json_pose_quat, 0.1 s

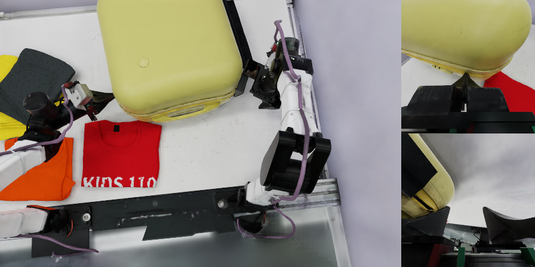R 326 -342 86, 21 23 -95, -42 -86 -30, 88. L 361 85 133, 48 -85 -19, -87 -49 -4, 0. Camera 66 -159 885, 20 -2 -98, -10 -100 0
{"right": {"position": [0.326, -0.342, 0.086], "rotation": [0.139, -0.961, 0.228, -0.077], "gripper": 0.088}, "left": {"position": [0.361, 0.085, 0.133], "rotation": [0.308, 0.657, -0.403, 0.557], "gripper": 0.000}}

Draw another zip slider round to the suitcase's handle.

{"left": {"position": [0.360, 0.100, 0.113], "rotation": [0.301, 0.692, -0.386, 0.531]}}
